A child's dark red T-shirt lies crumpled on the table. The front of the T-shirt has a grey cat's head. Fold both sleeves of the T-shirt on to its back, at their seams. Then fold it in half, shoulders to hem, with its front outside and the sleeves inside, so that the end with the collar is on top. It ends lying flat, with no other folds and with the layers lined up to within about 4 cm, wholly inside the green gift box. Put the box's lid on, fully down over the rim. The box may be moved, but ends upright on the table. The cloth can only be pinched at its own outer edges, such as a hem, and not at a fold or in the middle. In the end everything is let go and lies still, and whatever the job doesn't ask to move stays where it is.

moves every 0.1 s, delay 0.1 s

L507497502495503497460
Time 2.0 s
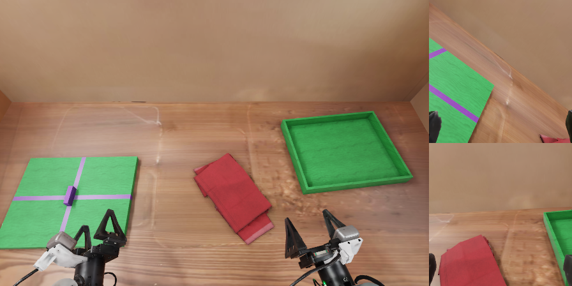C556 R552645297475501597595518525097 L431652299484510598579442518096

L514494505490505494460
L531483511481510488460
L544469516476514483472
L555468524470513481485
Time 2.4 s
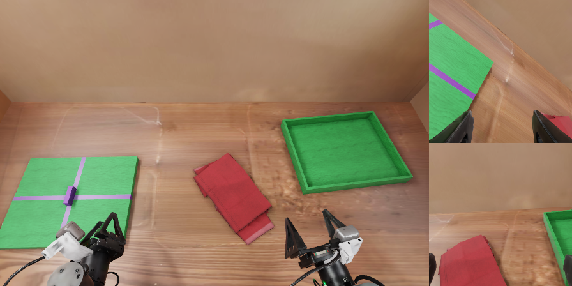C556 R552645297475501597595518525097 L438654300495532595577441524039

L562471530467511481500
L569482532466508484500
L571490531467505487500
L573501526469503491500
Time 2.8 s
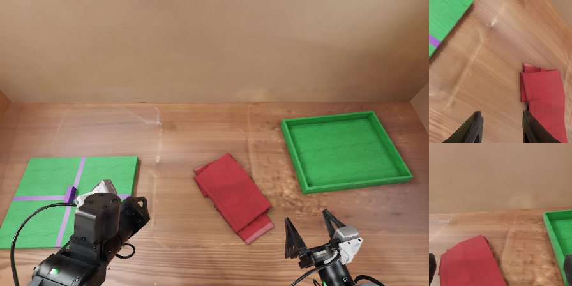C556 R552645297475501597595518525097 L459651308513571569575447540030

L573506523472501493500
L573516515473500497500
L572523510474499501500
L570529503476498504500
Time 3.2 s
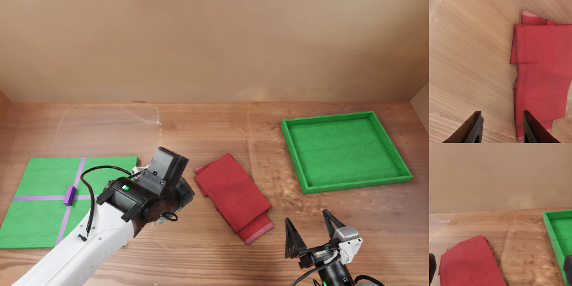C556 R552645297475501597595518525097 L486658313515594532578469555030

L568533499478497505500
L562534494481496506500
L557534491484496507500
L543525491489496506500
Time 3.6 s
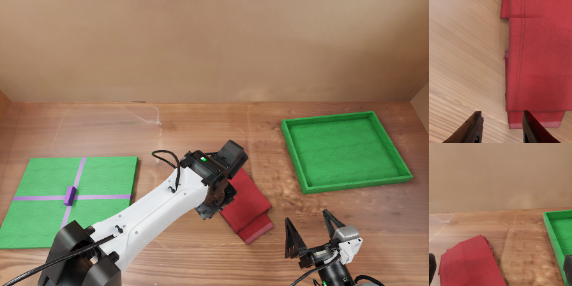C556 R552645297475501597595518525097 L506672311504600508580492560030

L532518494492497504500
L517506498496497501500
L510501502
L506499501
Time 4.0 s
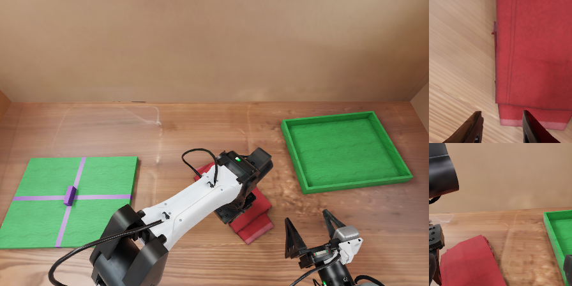C556 R552645297475501597595518525097 L513677309500600501579499561030

L505499500
L504500500
L504500500
L504501500
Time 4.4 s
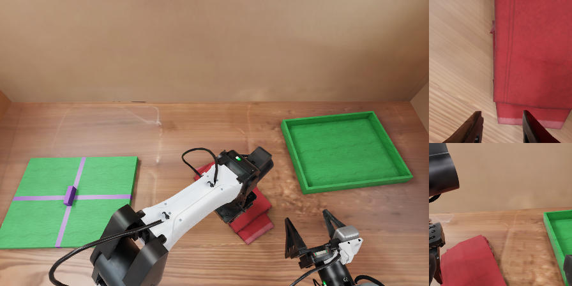C556 R552645297475501597595518525097 L513676310501600501578499562030

L503501499
L502501499
hold
hold
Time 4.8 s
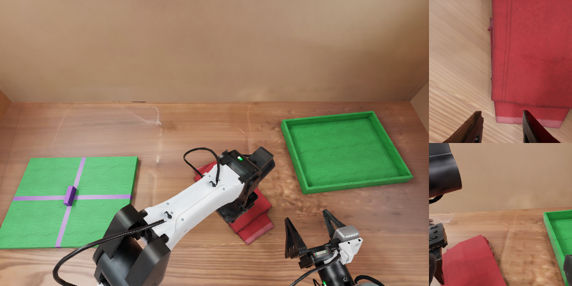C556 R552645297475501597595518525097 L514676309501600501578499562030

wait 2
L499508499
L499516499500502500500
L497534497500504501500
L493549493499506502500
L491548491497507503500
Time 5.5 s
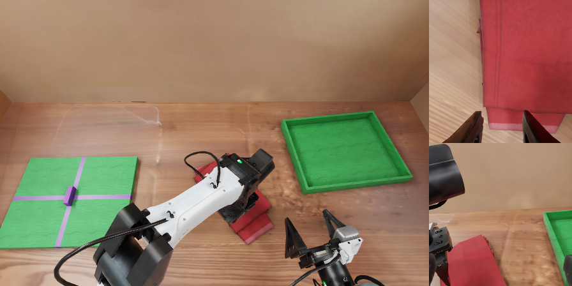C556 R552645297475501597595518525097 L516683311504600503579495561030

L490539490497507504500
L493522494498505502500
L494511495499504502500
L495507496499503501500
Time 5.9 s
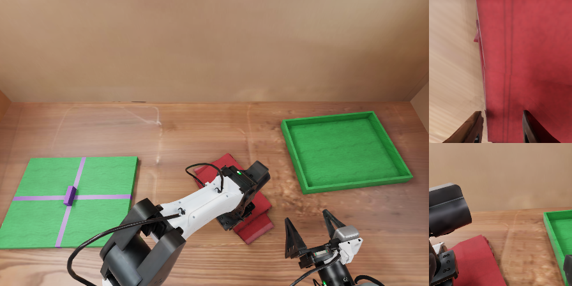C556 R552645297475501597595518525097 L514691309501600501581498559030

L495507496
L495506496
L495506496
L496504497
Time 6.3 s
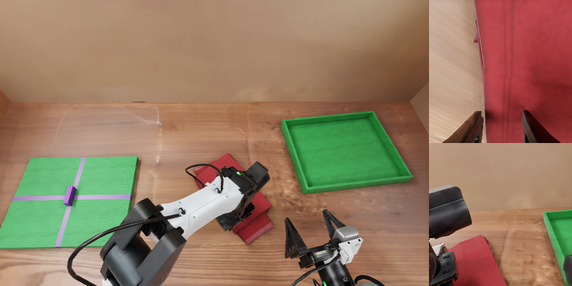C556 R552645297475501597595518525097 L514692309501600501582498558030

L497503498
L497502498
L497501499
L498501499
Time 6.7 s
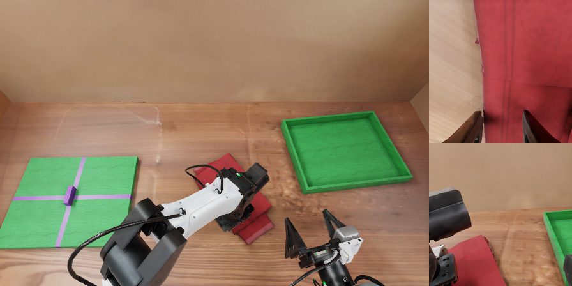C556 R552645297475501597595518525097 L514693308501600501582499557030

L498501499
L497497499
L498494499
L498494499
L499494500
L499494500
L499494500
L499494500
L499494500
L499494500
L499494500
L499491500500499500469
L499488500500499500469
L502489503502499499489
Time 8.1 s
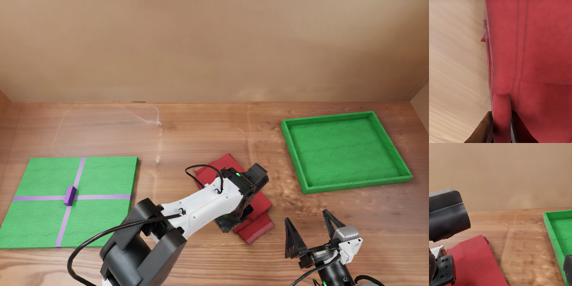C556 R552645297475501597595518525097 L513693307500600499583501556011

L503489505502499498489
L504489505503499498489
L504489505503499498490
L504489505503499498490
L504489505503499498490
L504489505503499498490
L504489505503499498490
L504489505503500498490
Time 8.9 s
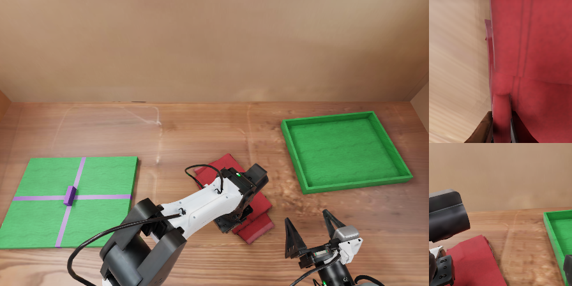C556 R552645297475501597595518525097 L512693307499600499583501556011

L504491505
L503494504
L501497502
hold
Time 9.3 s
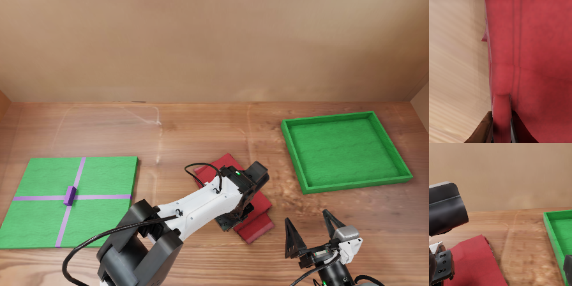C556 R552645297475501597595518525097 L513690308501600501583499556011

hold
hold
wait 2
L499494502498501497490
L497488504496502493490
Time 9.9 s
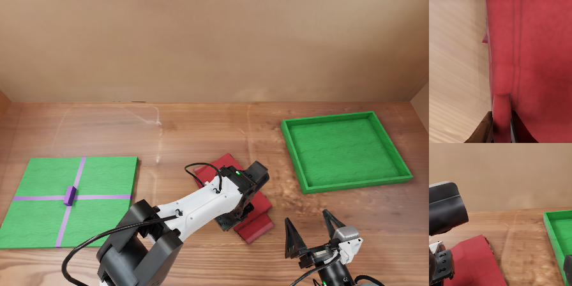C556 R552645297475501597595518525097 L513690308501600501583499556011

L494473508492505483490
L491461512488508474490
L490452515486507466490
L494450514486507461490
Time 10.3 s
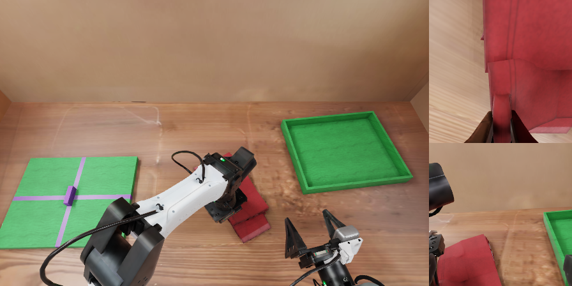C556 R552645297475501597595518525097 L510681311515599494583491556011

L500461506487506466490
L506471501490505471490
L509483498493505480490
L509489496495504486490
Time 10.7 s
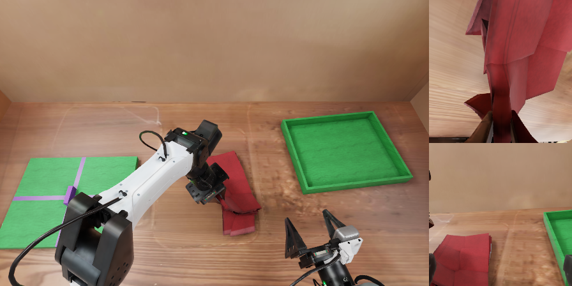C556 R552645297475501597595518525097 L506669316541590483578475557011

L507494497497503491490
L504497499498502494490
L502498499498501495490
L502499500498501495490
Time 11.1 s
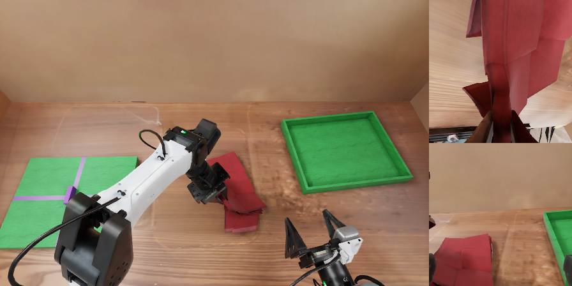C556 R552646297475501597595518525097 L508667315546587481578471555011

L501500500498501496490
hold
hold
L500502499
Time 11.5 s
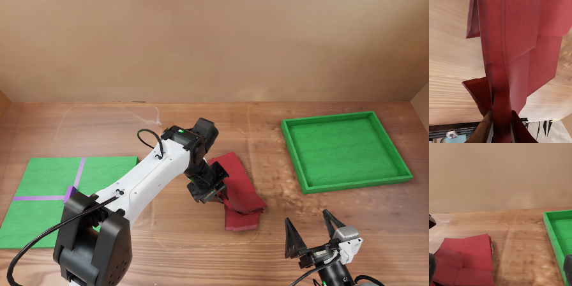C556 R552646297475501597595518525097 L509666315549584479577468555011

L500503500
L499503500
L499503500
L499503500
L500503500
L500503500
L500503500
L500503500
L500503500
L500503500
L500503500
L500503500
L500502500
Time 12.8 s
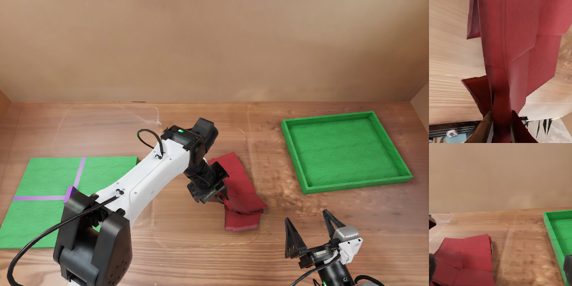C556 R552646297475501597595518525097 L509666315550584479577468555011

hold
hold
hold
L501508498503500506490
L504516495505501512490
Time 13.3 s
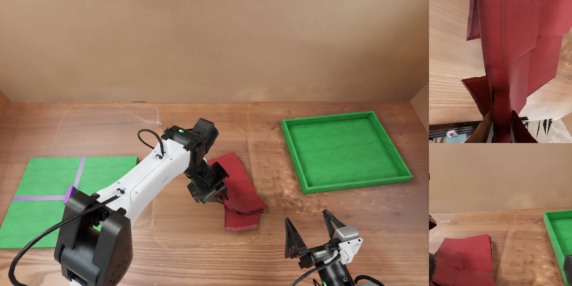C556 R552646297475501597595518525097 L508667315549585479578469555011

L506530488508500522490
L508542480510500529490
L504546477509497530490
L498545480509494529490
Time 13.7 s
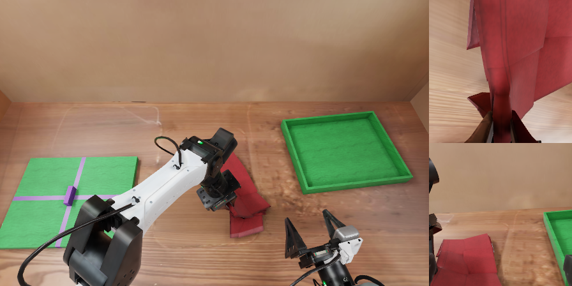C556 R552646297475501597595518525097 L514676310530595487585480549011

L493540488508491525490
L492536491508491522490
L492532493507491519490
L493529493507492516490
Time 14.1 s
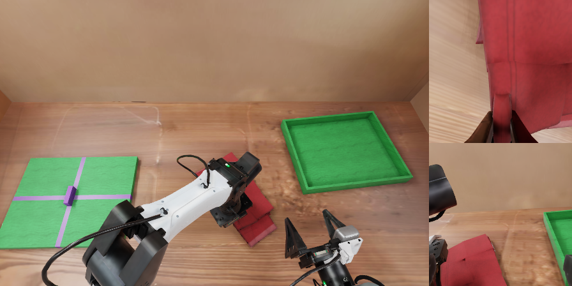C556 R552646297475501597595518525097 L515685307513599495585492552011

L493521495505494512490
L492514496503496508490
L492509498502498506490
L493507497501499504490
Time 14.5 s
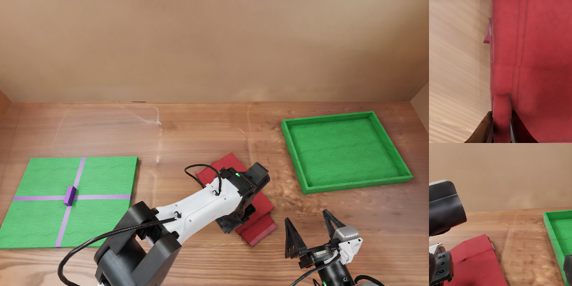C556 R552646297475501597595518525097 L515690306504600499583497556011

L494507496501499504490
L494507496501499504490
L495506496500500503490
L497503497
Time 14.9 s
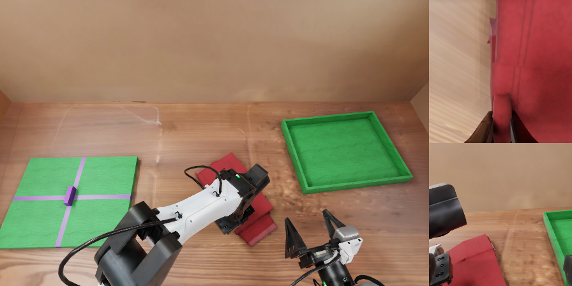C556 R552646297475501597595518525097 L514691306502600500582498557011

L499502499
hold
hold
L500500499500500500519
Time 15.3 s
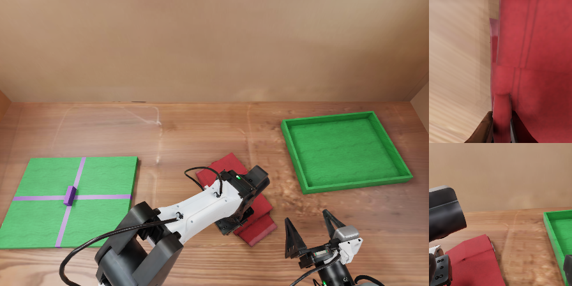C556 R552646297475501597595518525097 L513691306500600500582499557011

L500500499500500500519
L500500500500500500514
hold
hold
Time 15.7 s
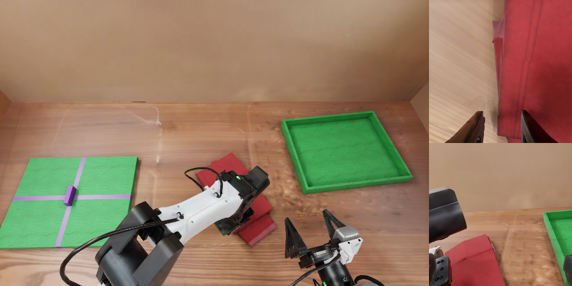C556 R552646297475501597595518525097 L513692305500600500582500557028

hold
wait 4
L500499503500502500500
L499498506500504500500
L499498509500506500500
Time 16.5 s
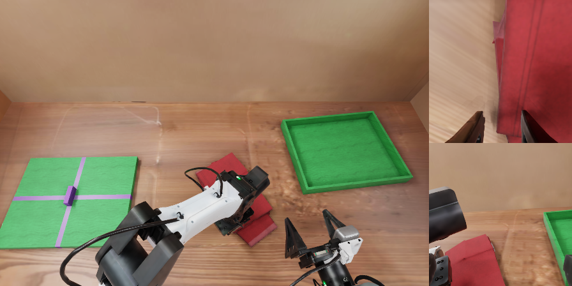C556 R552646297475501597595518525097 L513692305500600500583500556028

L500496512501508499500
L501495511501507499500
L499495509501504499500
L499496508
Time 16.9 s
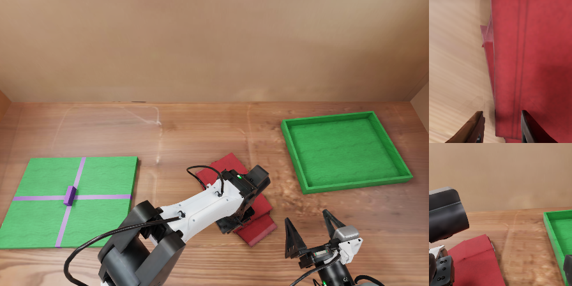C556 R552646297475501597595518525097 L514692306500600500586500551028

L499496507
L499496507
L499496507
L499497505
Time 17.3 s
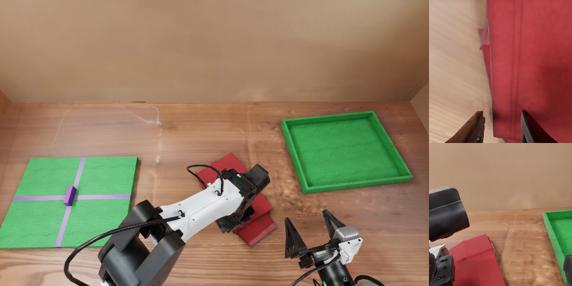C556 R552646297475501597595518525097 L513692307501600501586499551028

L499498503
hold
hold
hold
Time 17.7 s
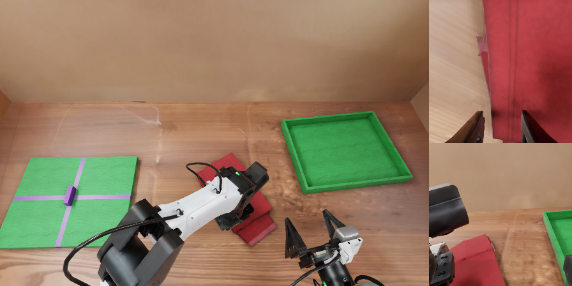C556 R552646297475501597595518525097 L513691308501600501587499550028

L500499500500500500471
L500498500500500500471
L500498500500500500490
L500499501500500500489
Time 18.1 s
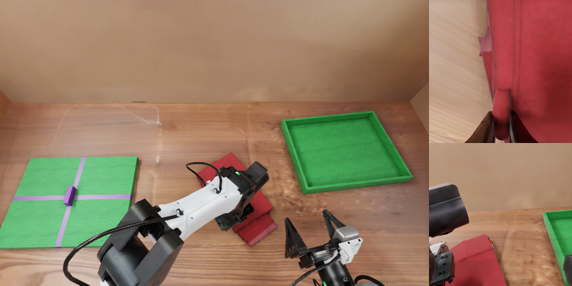C556 R552646297475501597595518525097 L513691308501600501587499550011

L500499500500500500489
hold
hold
hold
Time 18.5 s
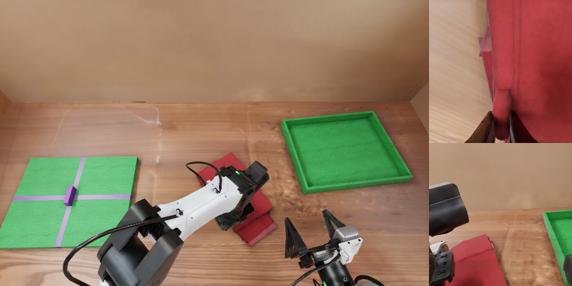C556 R552646297475501597595518525097 L513691308501600501587499550011

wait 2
L499494502498501496490
L498487504497503493490
L495471509492505482490
L496454512489507473490
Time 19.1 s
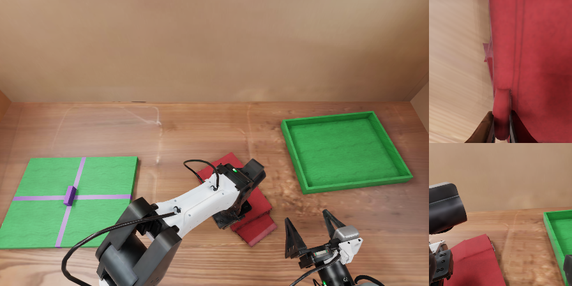C556 R552646297475501597595518525097 L511690309502600497587499549011

L497439515488505463490
L502428516489504456490
L508435510492503460490
L512447504495503467490
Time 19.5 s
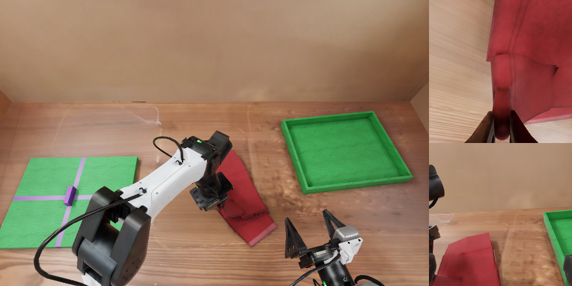C556 R552646297475501597595518525097 L505678315529594482584484552011

L514462498498503477490
L515470496501503484490
L513475496502503489490
L509477498503502492490
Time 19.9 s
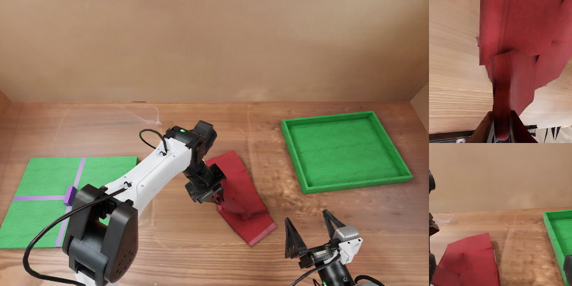C556 R552646297475501597595518525097 L506672316545586476581472552011

L508478499503501493490
L507480499503501493490
L506482499503500494490
L504487499502500496490
